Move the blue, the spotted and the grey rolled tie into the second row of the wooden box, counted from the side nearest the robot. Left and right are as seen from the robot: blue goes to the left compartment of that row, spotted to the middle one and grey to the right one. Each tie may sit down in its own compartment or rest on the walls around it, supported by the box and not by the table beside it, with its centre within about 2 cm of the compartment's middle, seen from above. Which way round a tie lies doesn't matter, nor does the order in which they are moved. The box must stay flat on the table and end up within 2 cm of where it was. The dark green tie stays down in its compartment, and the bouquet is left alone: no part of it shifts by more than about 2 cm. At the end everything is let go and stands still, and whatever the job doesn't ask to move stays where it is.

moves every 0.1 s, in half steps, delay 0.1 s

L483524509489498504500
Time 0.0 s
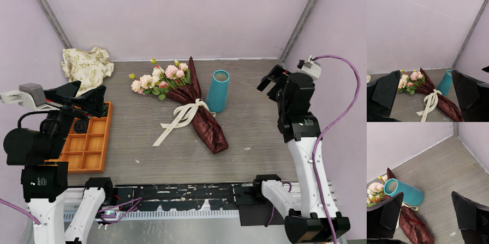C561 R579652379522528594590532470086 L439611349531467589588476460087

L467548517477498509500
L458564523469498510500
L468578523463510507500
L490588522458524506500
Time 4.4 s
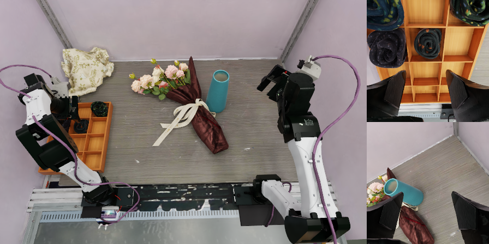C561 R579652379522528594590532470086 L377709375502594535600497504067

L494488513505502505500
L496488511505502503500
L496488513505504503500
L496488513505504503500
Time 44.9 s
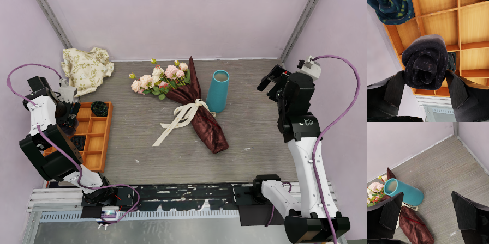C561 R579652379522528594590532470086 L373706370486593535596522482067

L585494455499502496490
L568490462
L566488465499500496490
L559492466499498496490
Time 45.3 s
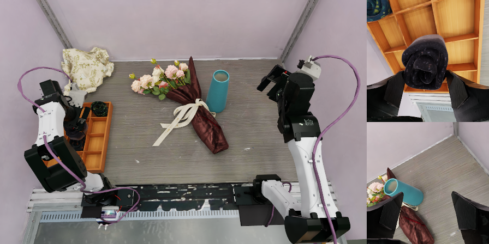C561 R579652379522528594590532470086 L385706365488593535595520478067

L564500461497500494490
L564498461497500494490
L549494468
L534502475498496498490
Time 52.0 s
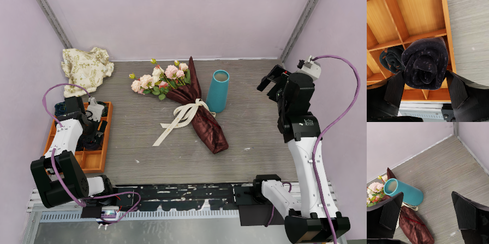C561 R579652379522528594590532470086 L399721358491593535596518477067

L500516500
L500510500498500500520
L500510500498500500520
L500510500498500500519
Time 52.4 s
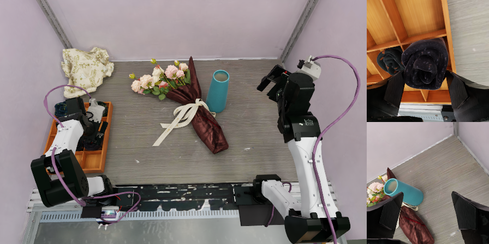C561 R579652379522528594590532470086 L399722358491593535596518477075

L502508498
L501506496
L501506496
L501506496
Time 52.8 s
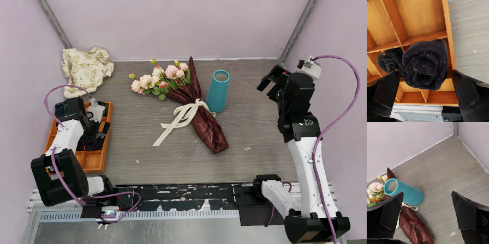C561 R579652379522528594590532470086 L399722358491593535596518477086

L503462495
L506416497
L500376502
L494350509502498500500
L476394515502492498500
L460446516501486494500
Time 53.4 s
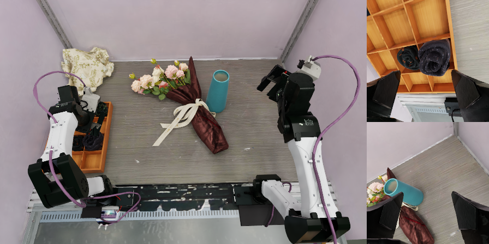C561 R579652379522528594590532470086 L397705363489591540595521477086

L446490525500482492500
L457506521498484490500
L455496539507486493500
L451486561517488495500
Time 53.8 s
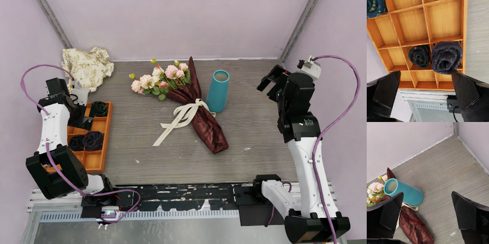C561 R579652379522528594590532470086 L390703365487592537597519485086

L435482576524484495500
L445486564520486496500
L446486566522486496500
L444482570522486498500
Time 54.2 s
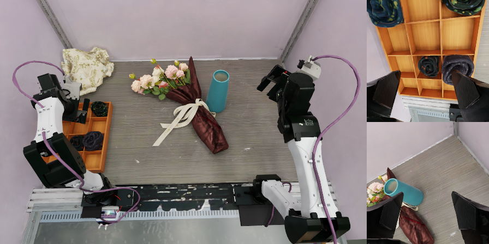C561 R579652379522528594590532470086 L383703373485590541598519493086

L432480581526482497500
L442484566522486498500
L441486565522484496500
L440484567522484496500
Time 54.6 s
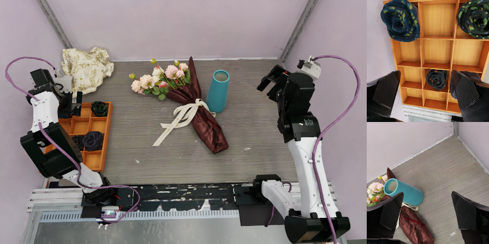C561 R579652379522528594590532470086 L375703381482587546598519502086

L428480579526482497500
L439482565522486498500
L441490563522486498500
L446494559520486498500
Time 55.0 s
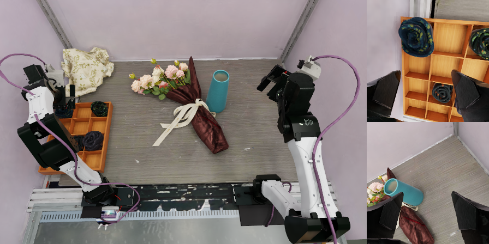C561 R579652379522528594590532470086 L367703389479584550598518510086

L443494564522486498500
L446496557520486498500
L459502541516490499500
L469504530514494499500
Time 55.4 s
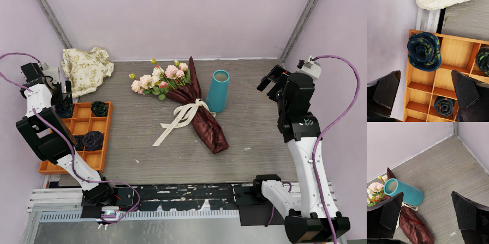C561 R579652379522528594590532470086 L360706396477582553597516518086

L478506523512498500500
L481510518510498500500
L484516513508500498500
L487524509
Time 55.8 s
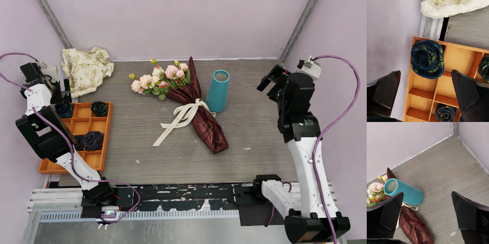C561 R579652379522528594590532470086 L358706399475579556597516520086

L489528506
L489528504
L489522504
L491514504
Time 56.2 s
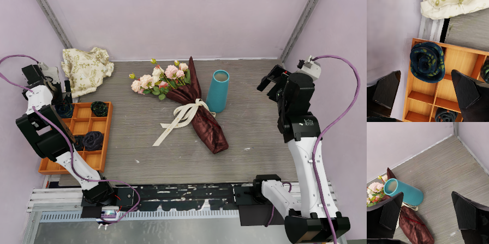C561 R579652379522528594590532470086 L357709400475579556597516521086

L491510504
L492508502
L494508501
L494508501
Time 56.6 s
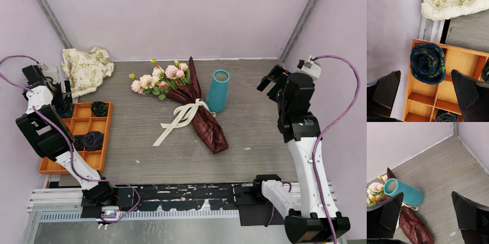C561 R579652379522528594590532470086 L357710400475579556596516521086

L494510499
L494510499
L494510499
L494510499
L494508499
L494508499
L498506500
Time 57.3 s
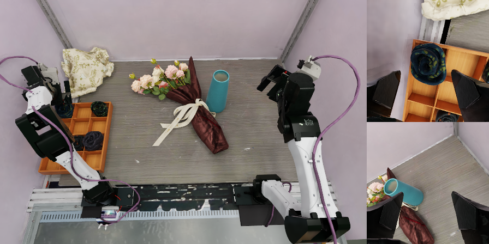C561 R579652379522528594590532470086 L356710400475579557597515521086

L500504502
L500502502
hold
hold
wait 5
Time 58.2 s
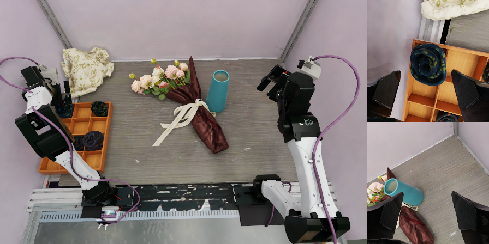C561 R579652379522528594590532470086 L356711400476579557597515521086

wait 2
L498518500
L498534500
L498544500
L498546500
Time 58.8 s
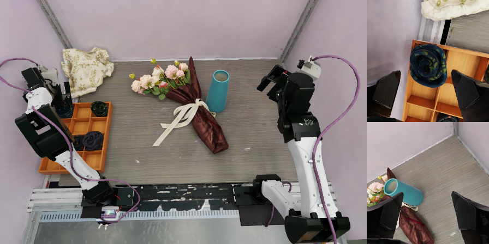C561 R579652379522528594590532470086 L356713400476579557597514521086

L496534503
L497522505
L497512505
L496512503
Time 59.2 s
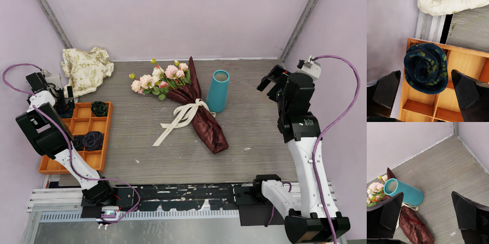C561 R579652379522528594590532470086 L356719400476579556597514521086

L498516502
L500520500
L500520500
L500514500
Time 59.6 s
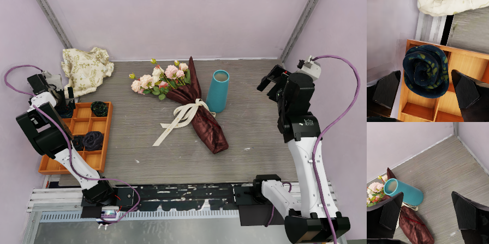C561 R579652379522528594590532470086 L356721400476579557597514521086

L500506500
hold
hold
hold
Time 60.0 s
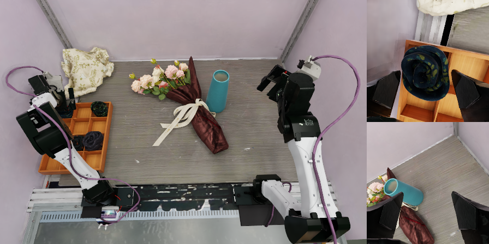C561 R579652379522528594590532470086 L356722400476578557597514521086

hold
L502502498498500500460
L500500500500500500460
L502498500500500500460
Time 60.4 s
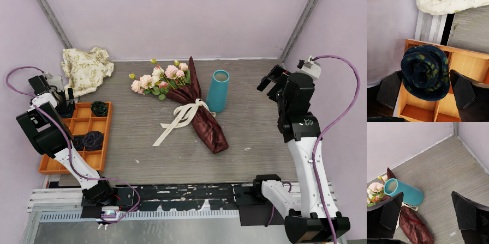C561 R579652379522528594590532470086 L356723400476579557597514521078

L500498500500500500460
L500498500500500500460
L500498500500500500460
hold
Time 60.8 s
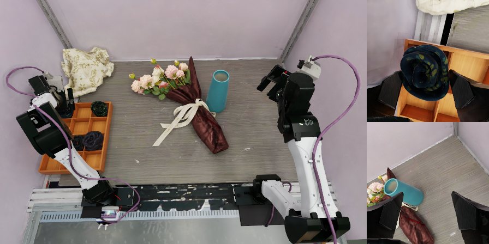C561 R579652379522528594590532470086 L356723400476579557597514521076

L494476509505500503490
L487454519510500508490
L487428519510500508490
L487402519509500506490
L492390512509500506490
L496388503510498508490
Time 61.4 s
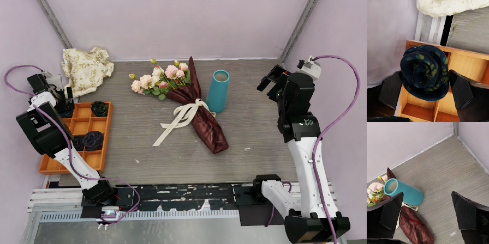C561 R579652379522528594590532470086 L356720401477579557597514520076

L498408500510498508490
L496422503510498508490
L495438505507500507490
L497450505507500507490
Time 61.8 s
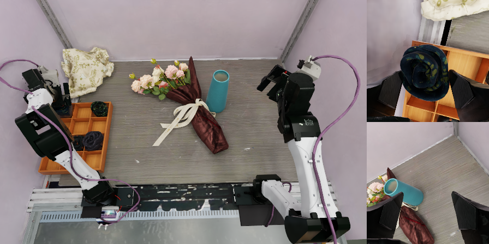C561 R579652379522528594590532470086 L356713401476578558597514521076

L497454505505500505490
L497452505507498507490
L497452505507498507490
L495452507507498507490
L495452505507500507490
L495452505507500507490
L495452507507500507490
L495452507507498507490
L495452507507498507490
L495452505507498507490
L495452505507500507490
L495452505507500507490
L495452505507500507490
L495452507507498507490
L495452507507498507490
L495454507507498507490
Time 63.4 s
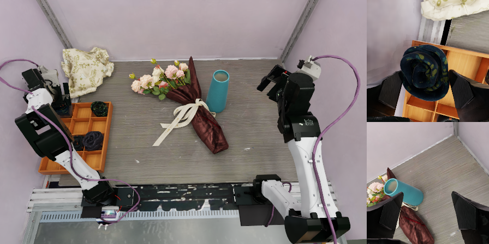C561 R579652379522528594590532470086 L356713400476578558597514521076

L497458505505500505490
L497462505505500505490
L497462505505500505490
L497464505505498505490
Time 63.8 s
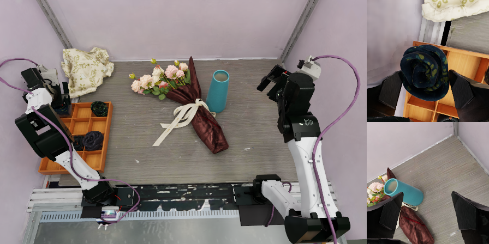C561 R579652379522528594590532470086 L356712401476577558597515521076

L497464505505498505490
L497456476505500505490
L500446447
L502446436503502504490
L504460418
L510480415498506500490
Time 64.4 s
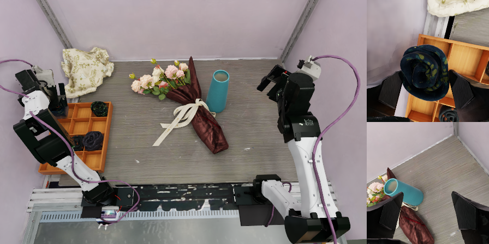C561 R579652379522528594590532470086 L355707396474576560596515522076

L517504409493506497490
L518508405493508495490
L516502407495508497490
L517500409497510496490
